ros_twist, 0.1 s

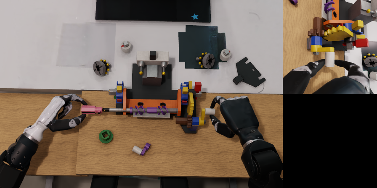R 463 -168 95, 26 52 -81, 94 7 35, 16, tips 10 95 161, 10 136 176, -5 100 117, -19 108 113, -38 117 111. L 444 184 64, 12 -97 -22, 91 2 42, 22, tips 10 104 158, 11 153 161, 26 112 111, 34 109 111, 57 108 108. Camera 119 -9 1117, 35 3 -94, 10 -100 0

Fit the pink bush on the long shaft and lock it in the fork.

right_twist: {linear: {x: 0.000, y: 0.000, z: 0.000}, angular: {x: 0.00, y: 0.00, z: 0.00}}
right_gripper: {position: 0.000}
right_thumb: {thumb_x: 0.000, thumb_y: 0.000, thumb_z: 0.000}
right_index: {index_x: 0.000, index_y: 0.000, index_z: 0.000}
right_middle: {middle_x: 0.000, middle_y: 0.000, middle_z: 0.000}
right_ring: {ring_x: 0.000, ring_y: 0.000, ring_z: 0.000}
right_little: {little_x: 0.000, little_y: 0.000, little_z: 0.000}
left_twist: {linear: {x: 0.005, y: -0.022, z: 0.007}, angular: {x: 0.00, y: 0.00, z: 0.00}}
left_gripper: {position: 0.004}
left_thumb: {thumb_x: 0.000, thumb_y: 0.000, thumb_z: 0.000}
left_index: {index_x: 0.000, index_y: 0.000, index_z: 0.000}
left_middle: {middle_x: 0.000, middle_y: 0.000, middle_z: 0.000}
left_ring: {ring_x: 0.000, ring_y: 0.000, ring_z: 0.000}
left_little: {little_x: 0.000, little_y: 0.000, little_z: 0.000}
